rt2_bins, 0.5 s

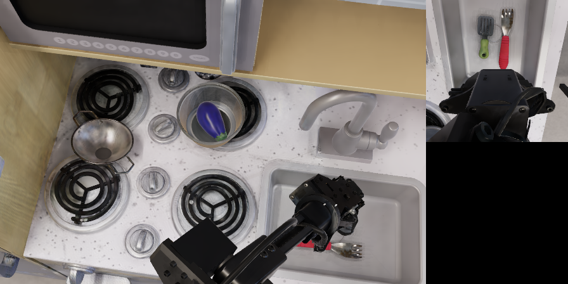R 271 -211 63, 8 0 -100, -100 1 -8, 34. Camera 72 -85 821, 37 5 -93, 12 -99 0

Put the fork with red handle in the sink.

0 129 128 131 127 127 128 99
